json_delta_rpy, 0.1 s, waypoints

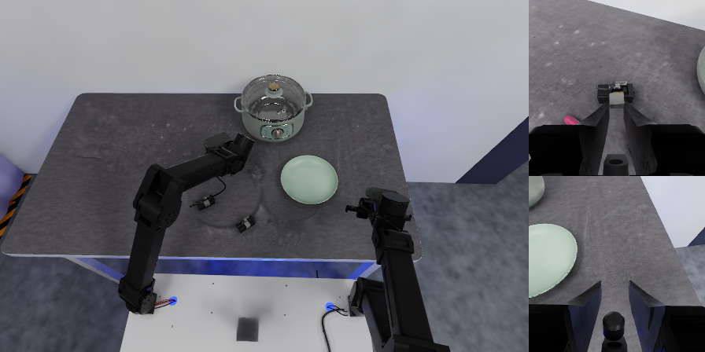R 270 -358 124, 75 -14 -65, -19 -98 0, 31. L 507 132 67, 71 42 -57, 51 -86 0, 16. Camera -122 -44 926, 52 1 -86, 1 -100 -1

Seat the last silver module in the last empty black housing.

{"right": {"position": {"x": -0.3, "y": 0.2, "z": -0.4}, "rotation": {"roll": -0.2, "pitch": 0.3, "yaw": 0.7}, "grip": 0.36}, "left": {"position": {"x": 7.6, "y": 5.6, "z": -5.0}, "rotation": {"roll": 0.0, "pitch": -0.3, "yaw": 0.0}, "grip": 0.01}}
